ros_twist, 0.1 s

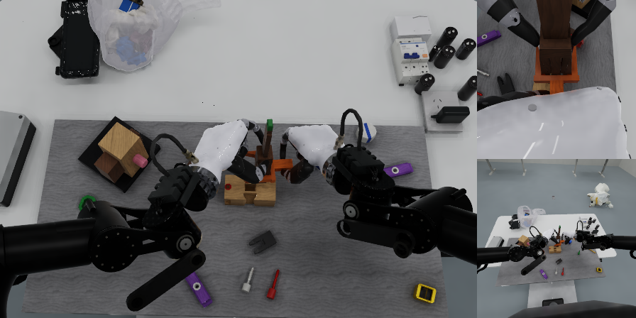R 465 -70 137, -8 67 -74, 100 10 -1, 17, tips -55 116 184, -63 160 203, -63 120 151, -83 124 141, -103 129 132. L 461 -35 206, 11 -84 -53, 99 11 4, 26, tips 36 114 188, 39 177 198, 43 127 147, 64 131 139, 85 135 132. Camera 150 3 977, 36 1 -93, 2 -100 0

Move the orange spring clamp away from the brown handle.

right_twist: {linear: {x: -0.040, y: 0.028, z: -0.003}, angular: {x: 0.04, y: 0.07, z: -0.18}}
right_gripper: {position: 0.000}
right_thumb: {thumb_x: 0.000, thumb_y: 0.000, thumb_z: 0.000}
right_index: {index_x: 0.000, index_y: 0.000, index_z: 0.000}
right_middle: {middle_x: 0.000, middle_y: 0.000, middle_z: 0.000}
right_ring: {ring_x: 0.000, ring_y: 0.000, ring_z: 0.000}
right_little: {little_x: 0.000, little_y: 0.000, little_z: 0.000}
left_twist: {linear: {x: -0.030, y: 0.028, z: 0.000}, angular: {x: -0.02, y: -0.01, z: -0.13}}
left_gripper: {position: 0.000}
left_thumb: {thumb_x: 0.000, thumb_y: 0.000, thumb_z: 0.000}
left_index: {index_x: 0.000, index_y: 0.000, index_z: 0.000}
left_middle: {middle_x: 0.000, middle_y: 0.000, middle_z: 0.000}
left_ring: {ring_x: 0.000, ring_y: 0.000, ring_z: 0.000}
left_little: {little_x: 0.000, little_y: 0.000, little_z: 0.000}
